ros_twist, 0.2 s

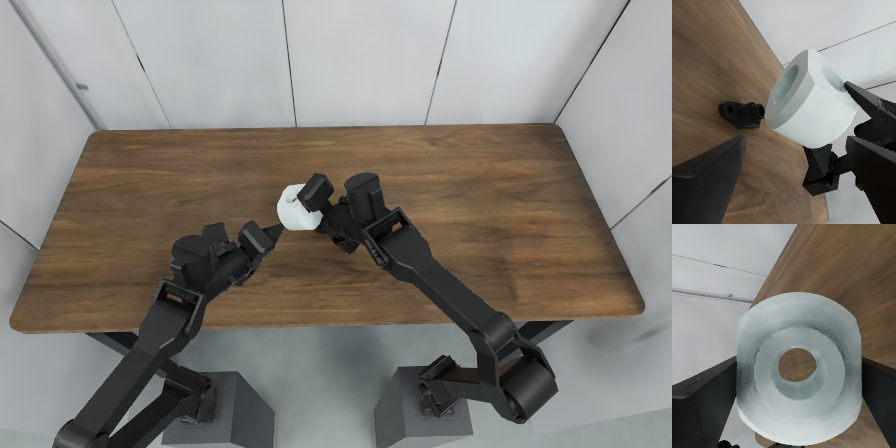R 326 6 169, 63 65 -43, -13 -45 -88, 68. L 266 80 156, 73 -63 -25, -7 -43 90, 68. Camera -135 -30 819, 54 -2 -84, -3 -100 0

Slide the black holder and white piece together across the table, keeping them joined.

right_twist: {linear: {x: 0.097, y: -0.031, z: -0.032}, angular: {x: -1.19, y: -0.22, z: 0.41}}
right_gripper: {position: 0.027}
left_twist: {linear: {x: 0.077, y: -0.038, z: -0.099}, angular: {x: 0.97, y: -0.76, z: -0.35}}
left_gripper: {position: 0.056}
